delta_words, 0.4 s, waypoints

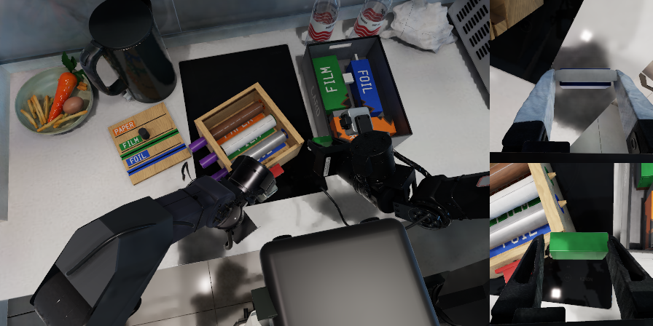R 163 601 223, -34 65 68, 94 25 24, 42. L -25 679 90, 2 100 8, 61 5 -79, 43. Camera 743, 0 96 29, 100 0 0

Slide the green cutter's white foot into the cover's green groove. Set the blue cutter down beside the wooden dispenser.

R right 37 up 4 away 36 tipaway 9 ccw 2 tipright 5 close 42 L right 52 down 7 near 10 tipnear 4 cw 6 tipleft 3 close 43
